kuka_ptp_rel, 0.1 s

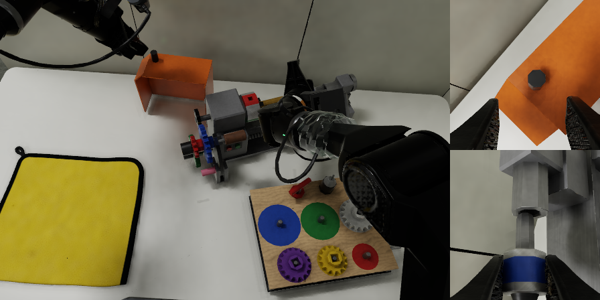R joints 29 123 -75 90 -46 2, 512 -208 117, 76 -39 -52, -63 -27 -73, 26. L joints -7 126 -119 -26 63 52, 537 161 217, 37 -44 -82, -77 -64 -1, 39. Camera 6 -54 708, 51 3 -86, 6 -100 0

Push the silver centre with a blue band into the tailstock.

R: PTP_REL {A1 -0.54, A2 -1.09, A3 1.54, A4 -1.47, A5 2.36, A6 1.84}
R: GRIP(0.0)
